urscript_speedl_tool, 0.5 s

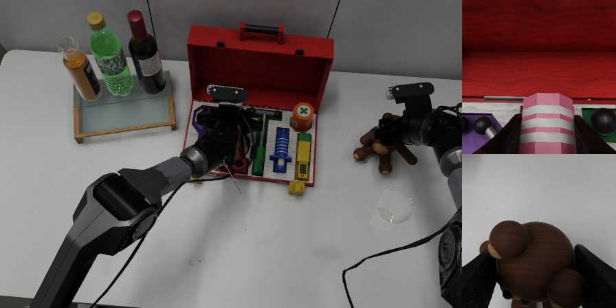R 345 856 464, -5 86 51, 99 -2 14, 54. L 5 923 542, 11 67 74, 99 -1 -13, 34. Camera 954, 0 91 42, 100 0 0

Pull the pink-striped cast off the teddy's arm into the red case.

speedl(in_tool([-0.001, 0.000, 0.001, 0.02, -0.01, 0.00]), a=5) # right
rq_move(79) # right
speedl(in_tool([0.000, 0.000, 0.001, -0.01, 0.00, -0.01]), a=5) # left
rq_move(130) # left
